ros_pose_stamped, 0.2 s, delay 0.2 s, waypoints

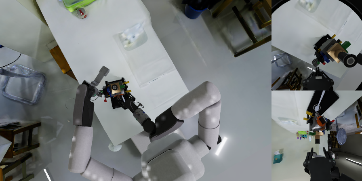R 412 23 313, 85 16 -51, -19 98 0, 44. L 526 142 216, 0 -1 -100, -90 -44 0, 0. Camera 352 -34 1318, 5 -2 -100, -55 -84 -1
right_pose: {position: {x: 0.4124, y: 0.0226, z: 0.3127}, orientation: {x: -0.083, y: 0.865, z: 0.046, w: 0.493}}
right_gripper: {position: 0.0439}
left_pose: {position: {x: 0.5260, y: 0.1423, z: 0.2164}, orientation: {x: 0.848, y: -0.530, z: 0.001, w: 0.003}}
left_gripper: {position: 0.0000}

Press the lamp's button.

right_pose: {position: {x: 0.4115, y: 0.0227, z: 0.3118}, orientation: {x: -0.085, y: 0.865, z: 0.045, w: 0.493}}
right_gripper: {position: 0.0436}
left_pose: {position: {x: 0.5256, y: 0.1414, z: 0.2138}, orientation: {x: 0.848, y: -0.530, z: 0.004, w: 0.009}}
